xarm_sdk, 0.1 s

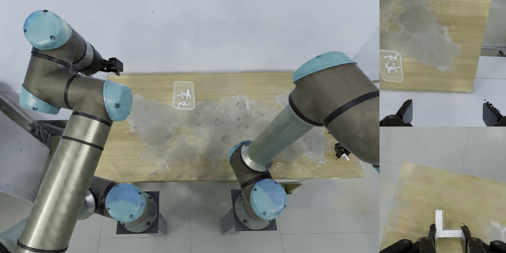R 217 -649 37, -17 -2 -98, -19 98 1, 32. L 371 293 415, 45 0 -89, -2 100 -1, 87. Camera -153 26 994, 48 -1 -88, -2 -100 0
right.set_servo_cartesian([217.1, -649.3, 36.9, 179.3, -9.9, -168.7])
right.set_gripper_position(310)
left.set_servo_cartesian([370.6, 292.7, 414.9, -179.0, 26.8, -178.5])
left.set_gripper_position(847)

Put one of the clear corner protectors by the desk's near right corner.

right.set_servo_cartesian([214.1, -650.3, 36.8, 179.4, -10.2, -169.1])
right.set_gripper_position(0)
